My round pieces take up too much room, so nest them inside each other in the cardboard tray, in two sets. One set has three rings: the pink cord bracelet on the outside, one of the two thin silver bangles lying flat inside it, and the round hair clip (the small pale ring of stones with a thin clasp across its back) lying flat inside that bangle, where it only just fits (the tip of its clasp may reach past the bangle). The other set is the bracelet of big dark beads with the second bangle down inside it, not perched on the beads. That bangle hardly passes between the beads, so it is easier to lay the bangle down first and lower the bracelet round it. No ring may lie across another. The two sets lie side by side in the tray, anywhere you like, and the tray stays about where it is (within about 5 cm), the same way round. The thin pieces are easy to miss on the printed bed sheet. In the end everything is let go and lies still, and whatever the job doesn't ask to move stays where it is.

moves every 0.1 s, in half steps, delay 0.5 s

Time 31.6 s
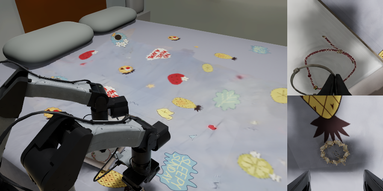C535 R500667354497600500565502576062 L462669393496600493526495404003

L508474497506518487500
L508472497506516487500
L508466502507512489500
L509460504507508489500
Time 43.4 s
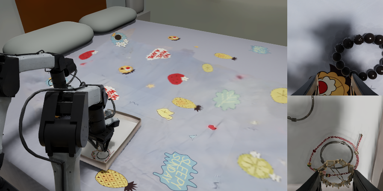C535 R459666395501600496588497453038 L408665458498600500501500400039

hold
R499510498 L502518496
R499518498 L504534495500502500500
R498526497 L506546494
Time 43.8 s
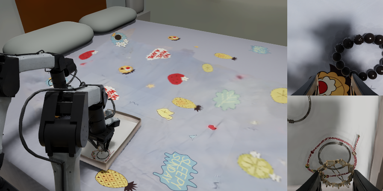C535 R460666395503600496588495453038 L408665458498600500501500400039

R498522497 L507534500
R497522499 L510530505
R497520499 L510530505
R496522498 L509532504
R496522498 L508532502
R497516499 L509526504
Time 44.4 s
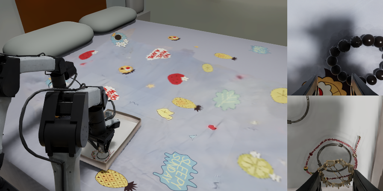C535 R460668395503600496588495453038 L408669456497600498501498400039

R497516499 L508528502
R499518498 L507530500
R498520497 L506536499
R498518497 L505534497
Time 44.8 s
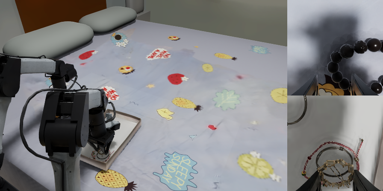C535 R460670395503600496588496453038 L408672457498600499501499400039

R498512497 L506530499
R498508497 L505526497
R498508497 L507522496
R498506497 L507522496
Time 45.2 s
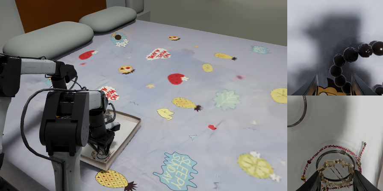C535 R460672395503600497588496453038 L408673457498600501501501400039

R498506497 L507522496
R498506497 L502518496
R498504497 L501512497498502501494
L502512496498502501494
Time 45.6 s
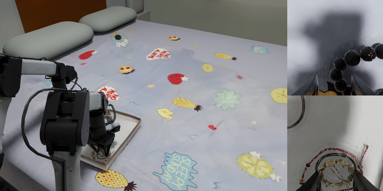C535 R460673395503600497588496453038 L408675457498600501501501400039

L502510499500502500488
L502510499500502500488
L500510500500502500488
L499510503500500500488
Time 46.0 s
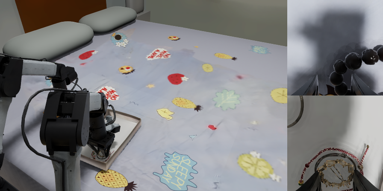C535 R459674395503600496588496453038 L408676457498600501501501400038

L499510498498500501489
L500510496497500499491
L500510496497500499492
L500510496497500499495
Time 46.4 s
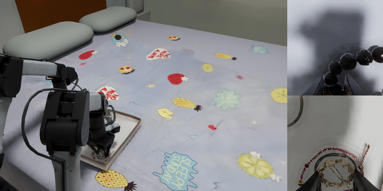C535 R459674395503600496588495453038 L408676457498600500500500400022

L499510494496500500495
L499510494496500500504
L499510494
L500510496
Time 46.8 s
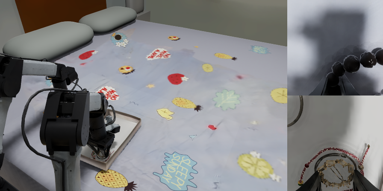C535 R459674395503600496588495453038 L408676457498600501500501400014

L500510496
L500510496
L500510496
L501508497
L500508496
L501510497
L501510497
L501508497
L501510497
L501510497
R500498500500500500514 L504482495
R501494502500500500508 L506454491
R500488504 L511426488497490499500
R500482504 L515398486497480499500
R501478506 L516388488499474498500
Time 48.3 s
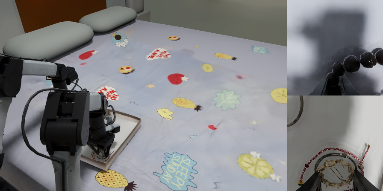C535 R459674395503600496588496453038 L408676457498600501500501400014

R501456506 L520370478499464498500
R501438506 L520356468496456498500
R502408503 L538352451498450497500
R504384500 L549358434499446494500
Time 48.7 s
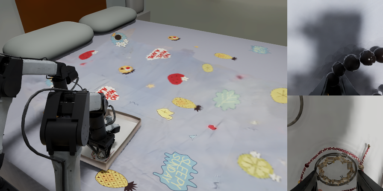C535 R459674395503600496588495453046 L409673457497600500501500400014

R516382483 L556390416496448493500
R526388465501502502500 L559404414499450491500
R530402453 L552412425504454491500
R548422444 L555418430505454490500
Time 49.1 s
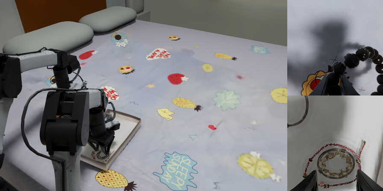C535 R459669396503600496588495453046 L413659458498600501516501401014

R557438441506500501500 L557428432504452488500
R557450441506498501500 L556436435503454489500
R559462435506498501515 L558440434503454489500
R558470438506496501515 L559442432502454487500
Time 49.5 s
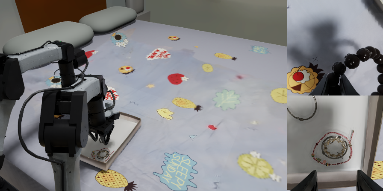C535 R460657396503600496588496452046 L424650449497600498535499406014

R556478439506496501508 L557442436502456487500
R559476440507496500516 L557450436501456490500
R558476442510494501515 L558460438500454493500
R554476447510494501508 L555466445499456494500
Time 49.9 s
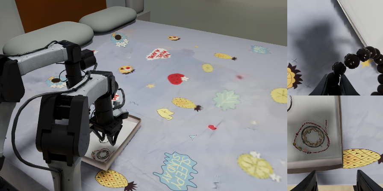C535 R469650388502600496586497449050 L435647440498600498551499414014

R553476453509492499515 L549484453499458494500
R547478459509492499515 L539502464498462497500
R541480460509492499507 L530516472496466498500
R534482464509492499500 L526520477497472499500
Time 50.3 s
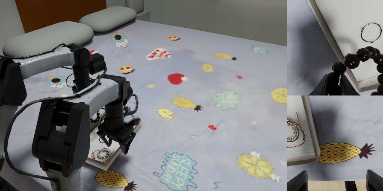C535 R479649378500600495584497447072 L445647431499600496565498424014

R523480476509492499500 L521508485499478498500
R517480482508492497508 L517502489500484496500
R514482484508494497508 L512498493501490494500
R514482484508496497505 L509500492500492496500
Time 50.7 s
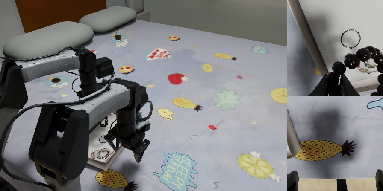C535 R487648370499600496584499446090 L453648424500600496576497435014

R514482484508496497500 L509496492501494494500
R512482485508496497500 L512494493501496494500
R512482485508496497500 L511496491501496494500
R512482485508498497500 L512494493501496494500
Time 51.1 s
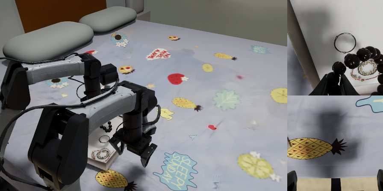C535 R491647367498600497585500447095 L456653422499600494581498442014

R510482489508498497500 L507492493502496496500
R506482491508496497500 L507484496502496496500
R503482493508496497500 L505482497
R501482494507496496500 L503480498
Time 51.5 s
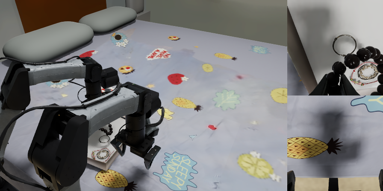C535 R493647365498600497585500447098 L456656422499600494582498443014

R501482494507498496500 L502480496
R501482494507498496500 L502480496
R502486496505498497500 L502480496
R501492497 L501480497
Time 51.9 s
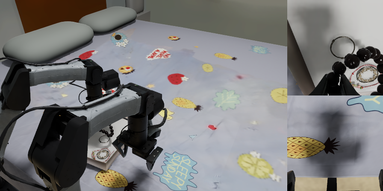C535 R495647364498600498585501447098 L457658421499600494582497443014

L502480499
L500482500
L501482502
L500486500
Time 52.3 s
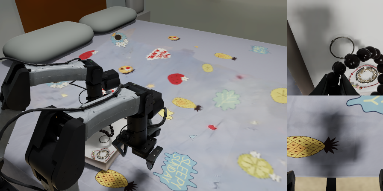C535 R495645363499600500585501447098 L457658421499600494583497444014

L500488500
L500490500
L500490500
L500492500
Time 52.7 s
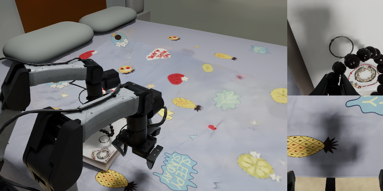C535 R495645363499600501585501448098 L457657421499600494583498444014

hold
hold
hold
hold
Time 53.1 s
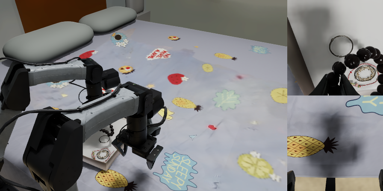C535 R495645363499600501585501448098 L457656421499600494583497444014

L500518504
L503534508
L503550512
L501562513
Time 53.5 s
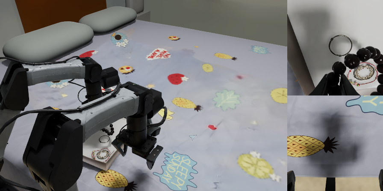C535 R495645363499600501585501448098 L457655421500600495583497444014

L498568513
L494572513
L488574515
L487568517
L488554519
L492548517
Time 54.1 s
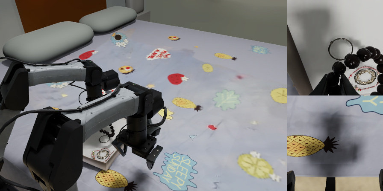C535 R495645363499600501585501448098 L458659421501600495583497444014

L491544512
L490544511
L489540509
L489538509
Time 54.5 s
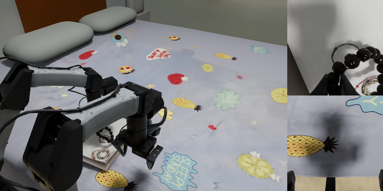C535 R495645363499600501585501448098 L456666421500600495583497444014

L489540509
L488542507
L490538506
L490534506
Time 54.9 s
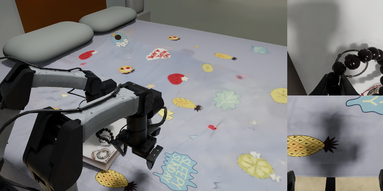C535 R495645363499600501585501448098 L456670422501600495583496444014

L492530505
L492530505
L489530505
L488530503
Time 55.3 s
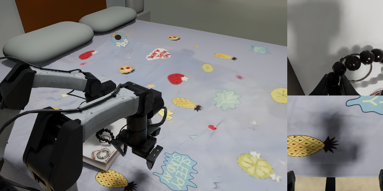C535 R495645363499600501585501448098 L455672423502600496583496444014

L489526502
L494522501
L497518499
L497514499
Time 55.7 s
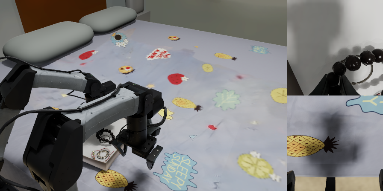C535 R495645363499600501585501448098 L455672423502600496583496444014

L497506499
hold
hold
hold
